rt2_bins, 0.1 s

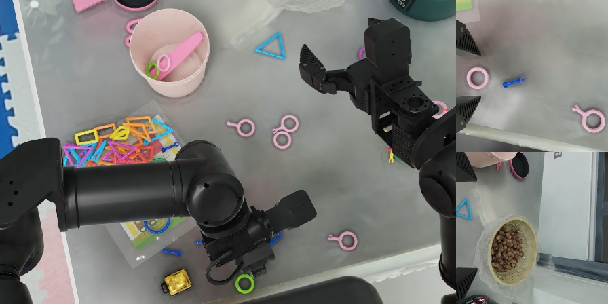R 483 -230 226, 80 13 -58, 15 -99 -1, 108. L 200 -17 32, 0 0 -100, -98 -19 0, 55. Camera 154 27 1110, 20 -5 -98, -25 -97 0

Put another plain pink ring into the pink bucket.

0 128 128 128 128 128 128 0 128 128 125 128 128 128 123
